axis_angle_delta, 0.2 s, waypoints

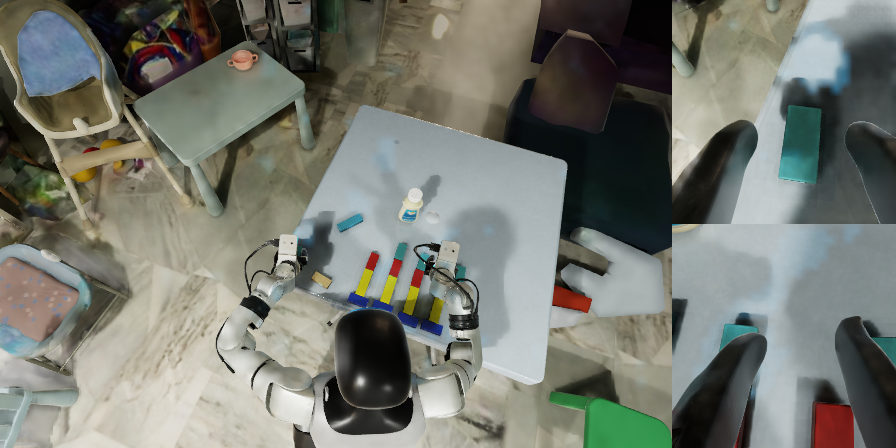R 352 -255 52, 67 -25 -69, -33 -94 3, 47. L 399 165 52, 76 -7 -65, -11 -99 -1, 47. Camera -37 54 1019, 47 -1 -88, -3 -100 0

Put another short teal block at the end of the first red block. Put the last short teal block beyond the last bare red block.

right position: -2.6 -4.7 0.1; rotation: 0.31 -0.08 0.95 3.7; gripper: 4.8
left rotation: -0.54 0.60 -0.59 0.1; gripper: 4.8
